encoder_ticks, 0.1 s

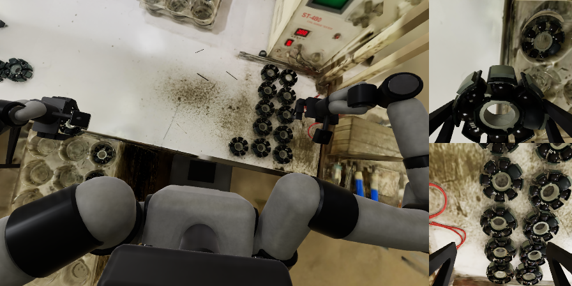R joints -33 91 -23 -116 -32 -75 -58, 380 -331 175, 0 0 -100, 0 100 0, 89. L joints -66 117 -82 -116 -5 -12 -57, 240 460 150, -1 -1 -100, -100 0 1, 83. Torso joints 589. Base. Camera 152 16 742, 15 -6 -99, 13 -99 8
1675,3083,1785,727,1679,1195,1388,89,1301,3381,1116,733,1990,1908,1400,83,589,0,0,2048

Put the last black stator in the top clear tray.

1675,3083,1785,727,1679,1195,1388,90,1315,3417,1098,819,1965,1792,1443,42,589,0,0,2048
